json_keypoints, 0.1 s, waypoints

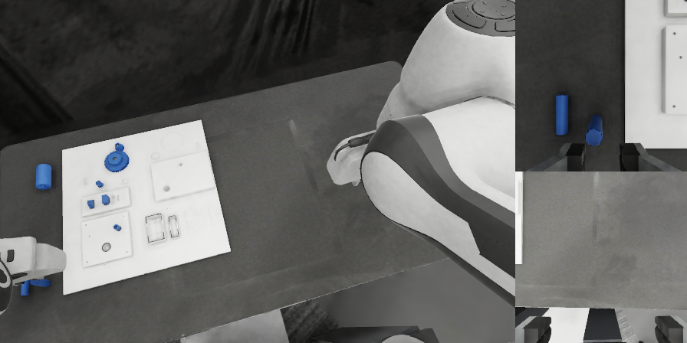R 325 -249 316, -4 -1 -100, -1 -100 1, 77. L 400 436 84, -2 0 -100, -4 -100 0, 24. Camera 167 8 790, 41 -12 -90, -30 -95 -1
{"right": {"points": [329.7, -247.8, 435.9, 325.5, -200.3, 315.5, 324.9, -297.7, 316.5]}, "left": {"points": [402.3, 436.6, 203.6, 399.4, 414.2, 83.6, 401.3, 458.5, 83.5]}}

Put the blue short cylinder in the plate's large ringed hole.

{"right": {"points": [329.7, -247.8, 435.9, 325.5, -200.2, 315.5, 324.9, -297.8, 316.5]}, "left": {"points": [398.7, 439.8, 192.2, 398.0, 416.8, 72.2, 400.0, 462.0, 72.1]}}
